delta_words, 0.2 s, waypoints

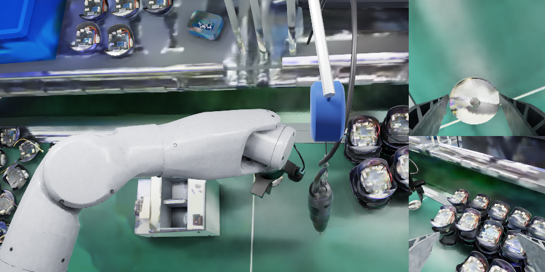R 313 665 75, -34 56 76, 91 -2 42, 82. L -55 912 210, 0 100 -1, -44 -1 -90, 55. Camera 966, -22 92 32, 97 23 0

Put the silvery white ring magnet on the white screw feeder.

L left 20 up 56 near 3 cw 2 close 13
